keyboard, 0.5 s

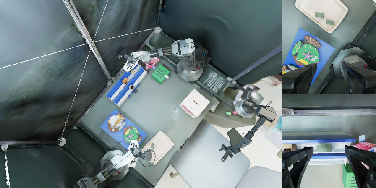R -74 1351 517, -13 99 11, 63 -1 78, 61. L -59 1274 -80, 2 100 1, -13 1 -99, 52. Camera 1511, -1 97 22, 100 1 0

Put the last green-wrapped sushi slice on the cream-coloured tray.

R> d6 f25 s20 L> d1 r1
